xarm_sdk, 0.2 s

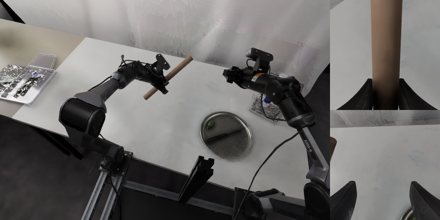R 350 -88 351, 68 44 -58, 28 -90 -34, 60. L 360 186 219, 58 -36 -73, -65 -75 -15, 26. Camera -183 20 833, 53 16 -83, 30 -95 1
right.set_servo_cartesian([349.9, -87.8, 351.2, -149.7, -47.6, -5.7])
right.set_gripper_position(515)
left.set_servo_cartesian([359.8, 185.8, 219.0, -168.5, -41.9, -48.8])
left.set_gripper_position(221)

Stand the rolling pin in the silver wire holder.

right.set_servo_cartesian([327.0, -71.1, 364.9, -142.9, -47.6, -8.8])
right.set_gripper_position(518)
left.set_servo_cartesian([346.4, 166.2, 238.0, -165.3, -45.6, -53.8])
left.set_gripper_position(0)
